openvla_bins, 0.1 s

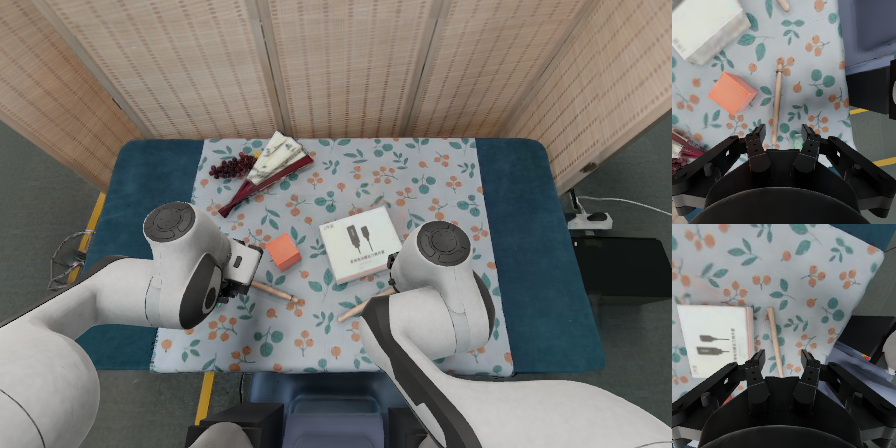R 145 152 720, 2 39 92, 34 86 -37, 56. L -229 128 744, 1 41 91, -27 88 -39, 57. Camera 879, -1 -40 -92

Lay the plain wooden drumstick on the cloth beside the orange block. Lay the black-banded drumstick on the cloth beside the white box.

120 134 145 127 125 122 133 131 131 145 128 131 133 133
